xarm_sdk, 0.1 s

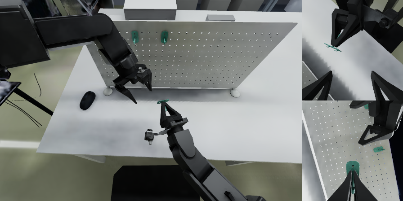R 445 -24 192, 94 32 8, -1 -23 97, 3. L 470 56 228, -36 -42 -83, -68 72 -8, 68. Base. Camera 216 24 622, 50 0 -86, -1 -100 0
right.set_servo_cartesian([445.1, -23.5, 192.2, 85.1, -12.3, 109.8])
right.set_gripper_position(25)
left.set_servo_cartesian([470.4, 55.7, 228.3, -174.7, -33.3, -139.5])
left.set_gripper_position(578)
base.move(0.0, 0.0, 0.0)

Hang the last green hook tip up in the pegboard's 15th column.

right.set_servo_cartesian([459.5, -38.4, 208.7, 83.2, -22.2, 107.2])
right.set_gripper_position(0)
left.set_servo_cartesian([469.1, 86.1, 215.5, -173.1, -34.3, -130.0])
left.set_gripper_position(634)
